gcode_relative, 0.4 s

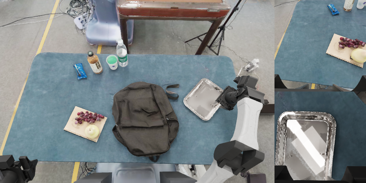R 446 -464 96, 30 -13 -95, -65 -76 -10, 33. L 174 417 237, 72 9 -69, 6 -100 -7, 50. Camera 206 -7 878, 38 -1 -92, -2 -100 0

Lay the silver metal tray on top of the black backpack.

T1 G91 G1 X2.2 Y-10.8 Z-3.2 A0.0 B0.8 C-1.5 S32.0
T2 G91 G1 X0.0 Y0.0 Z0.0 A0.0 B0.0 C0.0 S50.0
